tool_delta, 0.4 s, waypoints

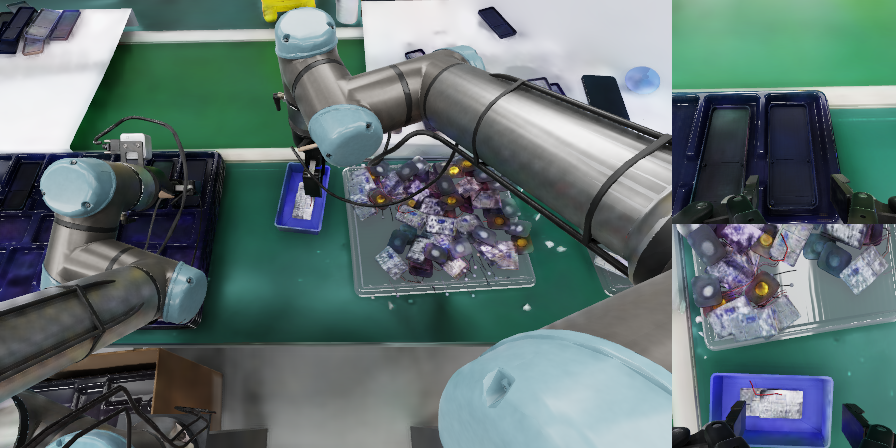R -39 611 416, 0 100 0, -11 0 -99, 78. L -332 662 423, 0 85 53, 100 0 0, 61. Camera 756, -1 89 46, 100 1 0

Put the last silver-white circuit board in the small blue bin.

R500500500500500500501 L520500452500500500501
